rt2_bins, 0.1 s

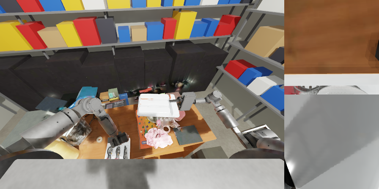R 526 -206 416, -9 100 0, -7 0 -100, 37. L 418 225 26, 48 2 -88, 4 -100 0, 96. Base. Camera 58 2 1006, 69 2 -72, 0 -100 -2

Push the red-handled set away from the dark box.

0 128 128 128 128 128 128 201 124 129 128 128 128 127 1 128 128 128
